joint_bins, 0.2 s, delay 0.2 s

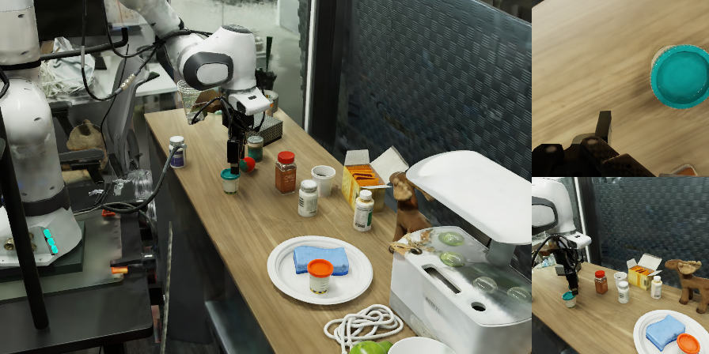R joints 13 4 -3 -144 1 147 29, 459 84 90, -1 2 -100, 36 93 1, 73. Camera 229 -1097 745, 22 84 -50, 97 -24 1

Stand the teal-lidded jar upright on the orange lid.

129 129 129 128 128 130 131 224
